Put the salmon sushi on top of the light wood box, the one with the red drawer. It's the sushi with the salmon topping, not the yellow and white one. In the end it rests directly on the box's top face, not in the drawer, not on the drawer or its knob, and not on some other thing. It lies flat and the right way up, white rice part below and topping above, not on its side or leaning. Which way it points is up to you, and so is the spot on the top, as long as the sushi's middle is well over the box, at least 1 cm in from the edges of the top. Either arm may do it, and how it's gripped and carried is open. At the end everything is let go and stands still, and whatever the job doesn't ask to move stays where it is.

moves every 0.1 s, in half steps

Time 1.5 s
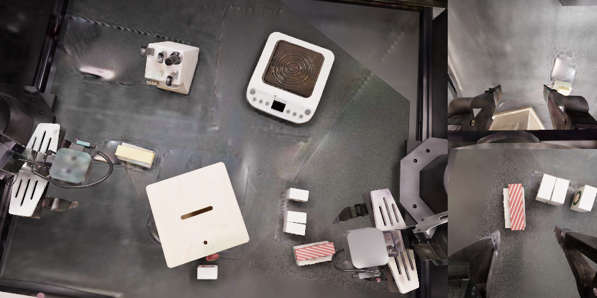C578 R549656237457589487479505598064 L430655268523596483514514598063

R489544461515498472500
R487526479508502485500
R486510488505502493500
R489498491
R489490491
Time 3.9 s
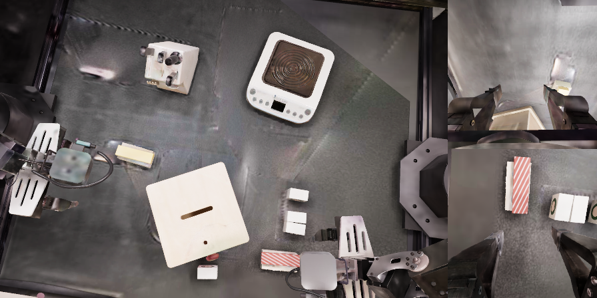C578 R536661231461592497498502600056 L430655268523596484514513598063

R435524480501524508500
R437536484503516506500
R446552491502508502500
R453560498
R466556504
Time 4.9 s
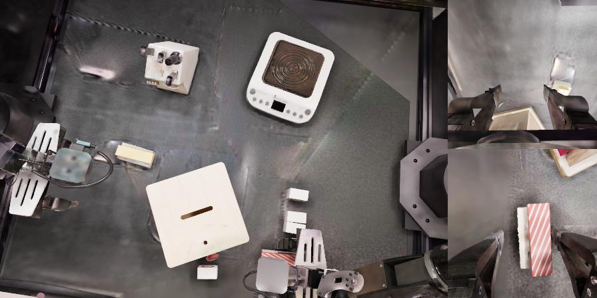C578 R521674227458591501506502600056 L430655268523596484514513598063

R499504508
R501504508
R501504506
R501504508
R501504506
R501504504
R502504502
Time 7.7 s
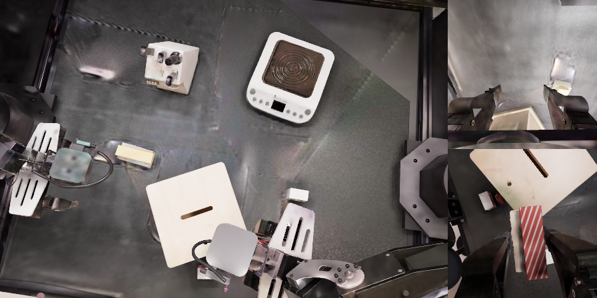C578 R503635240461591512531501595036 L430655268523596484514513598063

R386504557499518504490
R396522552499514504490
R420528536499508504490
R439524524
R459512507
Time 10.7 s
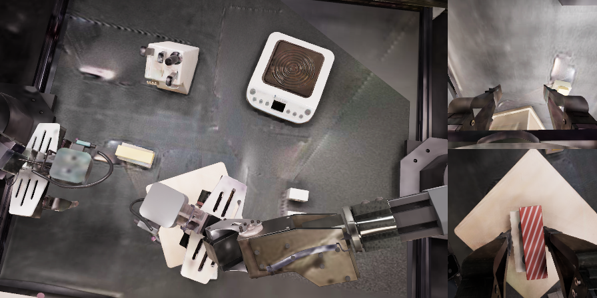C578 R482646250459590514538503592036 L430655268523596484514513598063

R508514503
R506508503
R504506503
R502504500
R504504501
R502504502
R502504502
hold
R502502500500500500529
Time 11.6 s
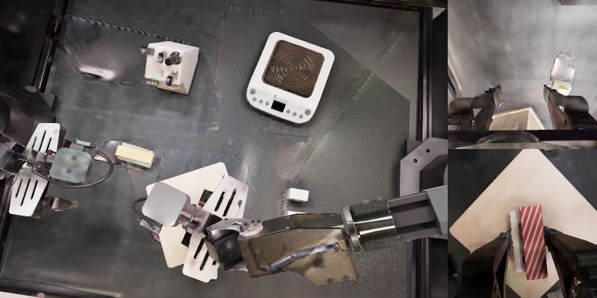C578 R483648251460590515538502592037 L430655268523596484514513598063

R502502500502500498529
R502500500500500500525
R496494497500500502506
R496494497
R498498496
R498496498
R500492498
R503486496
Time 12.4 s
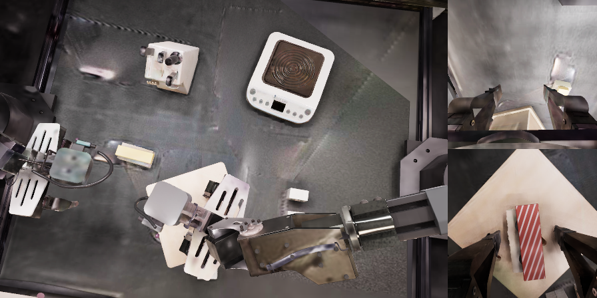C578 R484649251461591516539501592063 L430655268523596484514513598063

R513464490
R521438487
R528414480
R527396476497498506500
R526406481499498504500
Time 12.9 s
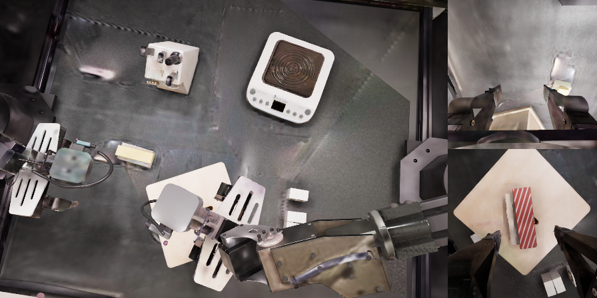C578 R489638250463591516540500592063 L430655268523596484514513598063

R522414481499498506500
R514438486
R509454489499498504500
R501468494
R499474494499498504500
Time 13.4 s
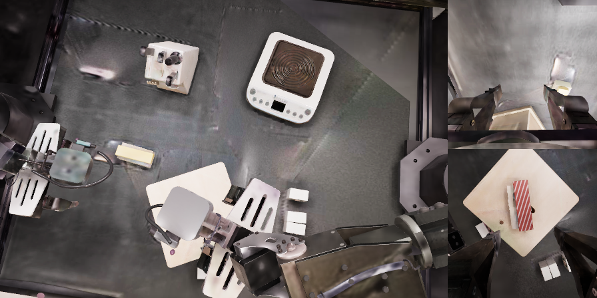C578 R492631248463592517540499591063 L430655268523596484514513598063

R497474494499496506500
R497478494499496506500
R498478496499498506500
R497478494499498506500
R498484496
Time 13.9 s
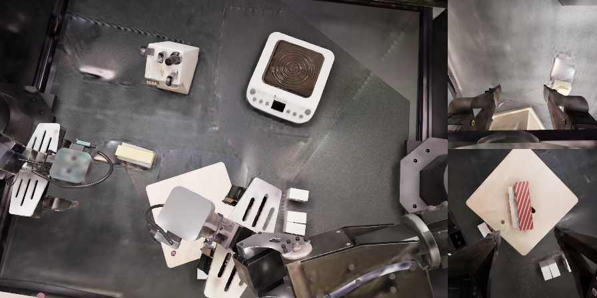C578 R492629248462591516540501592063 L430655268523596484514513598063

R496490497
R498494496
hold
hold
hold
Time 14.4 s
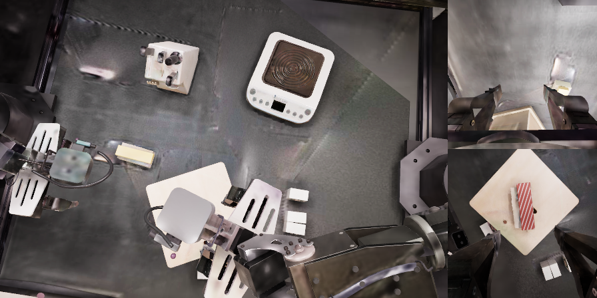C578 R492628247461591516539501592063 L430655268523596484514513598063

hold
hold
hold
hold
hold
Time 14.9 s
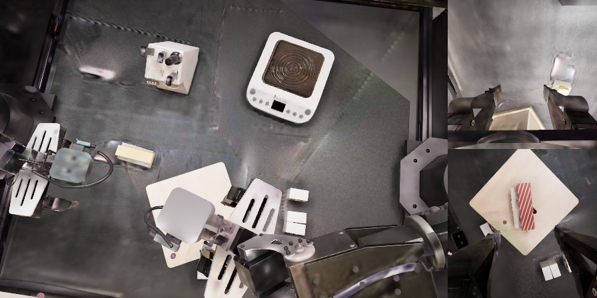C578 R492628247461591516539501592063 L430655268523596484514513598063

hold
hold
hold
hold
hold
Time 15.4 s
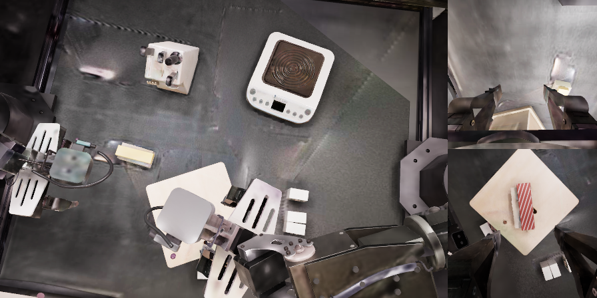C578 R492628247461591516539501592063 L430655268523596484514513598063

done
